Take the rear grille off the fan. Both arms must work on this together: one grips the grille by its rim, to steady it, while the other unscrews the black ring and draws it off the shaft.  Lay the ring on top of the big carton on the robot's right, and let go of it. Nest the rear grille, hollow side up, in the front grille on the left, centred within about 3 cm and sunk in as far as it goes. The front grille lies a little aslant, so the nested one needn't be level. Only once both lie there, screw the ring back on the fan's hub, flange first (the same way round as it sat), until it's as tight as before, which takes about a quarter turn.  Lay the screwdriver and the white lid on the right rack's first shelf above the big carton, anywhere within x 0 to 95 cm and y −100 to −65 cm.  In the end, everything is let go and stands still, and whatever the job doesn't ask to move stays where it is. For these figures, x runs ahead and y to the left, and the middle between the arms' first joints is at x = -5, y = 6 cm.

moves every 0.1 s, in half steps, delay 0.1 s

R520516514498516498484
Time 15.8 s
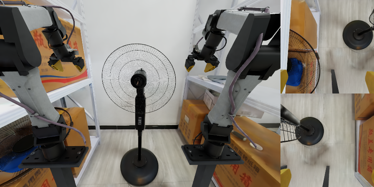C519 R582517398497588548600501504094 L405519394497588547600501504094

R538532530498532496484
R553548540495546495492
R561554539493556493500
R566556535493560493500
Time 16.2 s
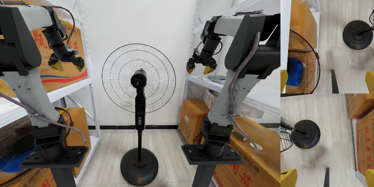C519 R587523404507588547599499488079 L405519394497588547600501504094

R568554532495562493500
R568556530497562492500
R570556530499562490500
R569560526499562490500
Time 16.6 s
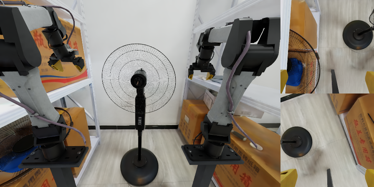C519 R596533410523588541592494462079 L405519394497588547600501504094

R571560524499564490500
R573564520501564490500
R573564520503564488500
R553542506503548490500
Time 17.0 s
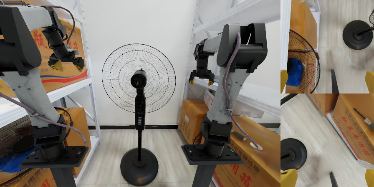C519 R604542415535588533580491440079 L405519394497588547600501504094

R553542506503546490500
R557546509505550487500
R549542506503542490500
R550552500501544490500
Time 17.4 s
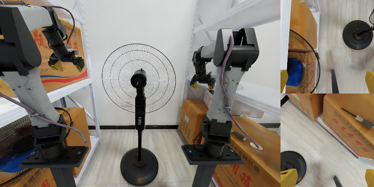C519 R611551418546586523563487423079 L405519394497588547600501504094

R557552503507548487500
R551542502507540487500
R550552496503542488500
R554554500506546485500
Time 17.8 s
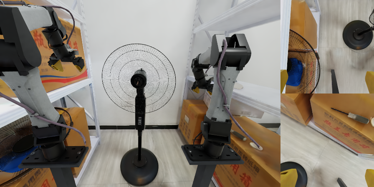C519 R617559419553583516548487413079 L405519394497588547600501504094

R548546498506540485500
R551552492504542485500
R554554494508546483500
R550546494506540485500
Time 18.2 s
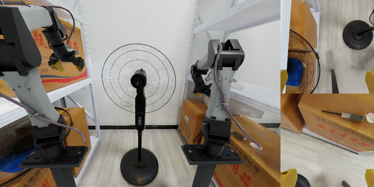C519 R623568420560580508530487405079 L405519394497588547600501504094

R551552492508542483500
R556552494512544481500
R549546492510540483500
R551550486508540483500
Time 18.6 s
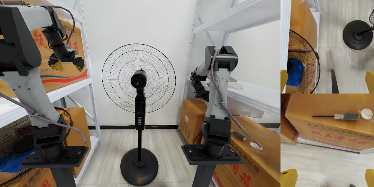C519 R628578420564577499514488402079 L405519394497588547600501504094

R555550492512542481500
R554542494512538481500
R558544493514540478500
R562540497517542476500
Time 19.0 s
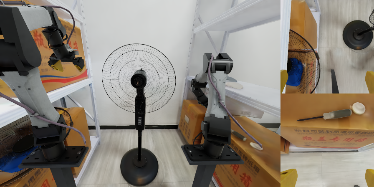C519 R634590417567573487494488401079 L405519394497588547600501504094

R556532500517538476500
R559538491517538476500
R563540491519538474500
R561534491517536476500
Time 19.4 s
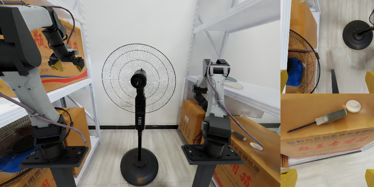C519 R641599415569569479475496403079 L405519394497588547600501504094

R565536484515538476500
R571536486517538474500
R565530486517534476500
R570528480515536476500
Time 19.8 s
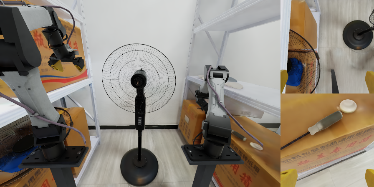C519 R650608412570565471459503409079 L405519394497588547600501504094

R578524479517536476500
R576518481515534476500
R579518471515534476500
R579516473515532476500
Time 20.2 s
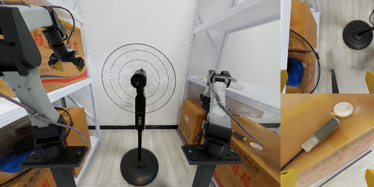C519 R660613408569563463445513418079 L405519394497588547600501504094

R577516473513532476500
R556508481510524481500
R549504484508520483500
R543502487508516483500
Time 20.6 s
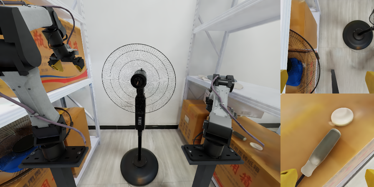C519 R668616405568561459436522426079 L405519394497588547600501504094

R544502483506516483500
R540504477502516486500
R536502484505514487500
R533500488505512487500
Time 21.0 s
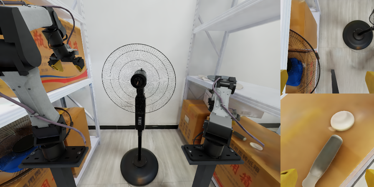C519 R672618402567560456432526431078 L405519394497588547600501504094

R531498490503510488500
R529500489503510488500
R529500489501510490500
R527500489501510490500
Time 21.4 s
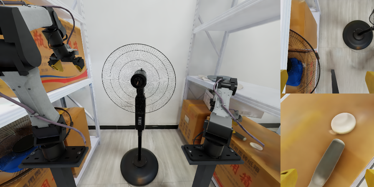C519 R675619401567559455430529435078 L405519394497588547600501504094

R523498491501508490500
R517496492499506490500
R513496494499504492500
R513496494497504492500
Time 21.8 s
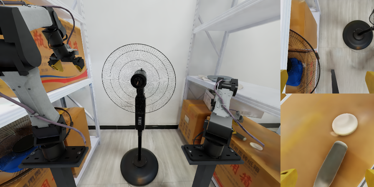C519 R677619401567559455429531436078 L405519394497588547600501504094

R513496492497504492500
R513496494497504492500
R511498493497504494500
R507498495
R504498498
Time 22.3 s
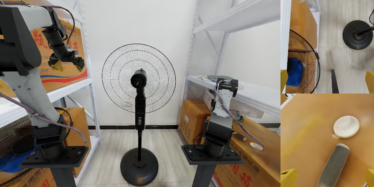C519 R678619400568557453429533437078 L405519394497588547600501504094

hold
hold
hold
hold
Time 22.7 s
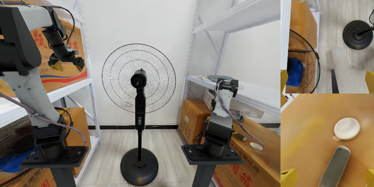C519 R678618400568556453429533437078 L405519394497588547600501504094

R512528499501504510500
R526554495500508518500
R523554493502508516500
R513556492504508520500
R506548501507506521500
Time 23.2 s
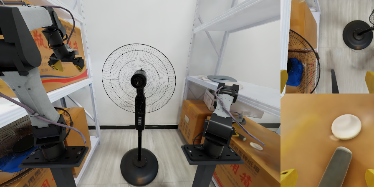C519 R682626398561559447424524440078 L405519394497588547600501504094

R506550513509506523500
R501556510509506525500
R499544508510506519500
R497528506509504511500
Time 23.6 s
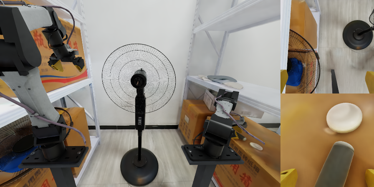C519 R683632399553565446420516442078 L405519394497588547600501504094

R495516509509502507500
R493516505507502505500
R490516503507502505460
R490516503507502505460
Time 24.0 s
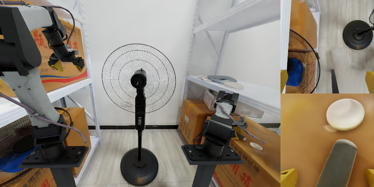C519 R684633399552567447420517443057 L405519394497588547600501504094

R492514501505500505463
R494510499500500504481
R494508497498500504491
R496506496498500504493
